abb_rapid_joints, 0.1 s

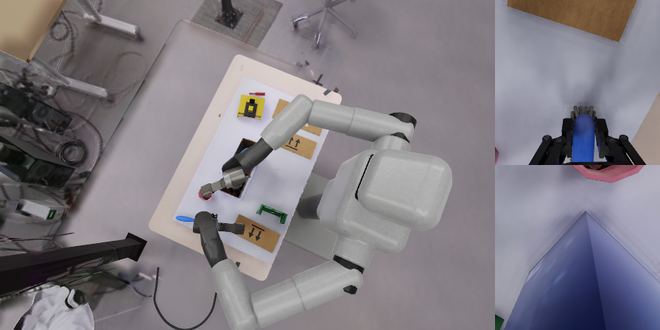R joints 83 -7 -109 -59 139 60 -44, 416 101 68, 4 4 -100, 70 -71 0, 55. L joints -91 46 125 -81 18 -34 -49, 429 286 28, 0 0 -100, -27 96 0, 22. Camera 313 192 1240, 8 -17 -98, -91 -42 0
T_ROB_R: MoveAbsJ [83.2,-7.4,-108.5,-58.6,139.5,59.5,-44.4], vmax, fine, tool0;
T_ROB_R: g_MoveTo 54.6;
T_ROB_L: MoveAbsJ [-90.7,45.6,125.1,-80.6,18.4,-33.7,-49.0], vmax, fine, tool0;
T_ROB_L: g_MoveTo 21.7;

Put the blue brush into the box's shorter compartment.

T_ROB_R: MoveAbsJ [86.8,-5.3,-106.9,-62.5,140.3,61.4,-44.4], vmax, fine, tool0;
T_ROB_R: g_MoveTo 55.1;
T_ROB_L: MoveAbsJ [-94.3,47.5,124.6,-83.1,15.0,-35.1,-52.6], vmax, fine, tool0;
T_ROB_L: g_MoveTo 0.0;
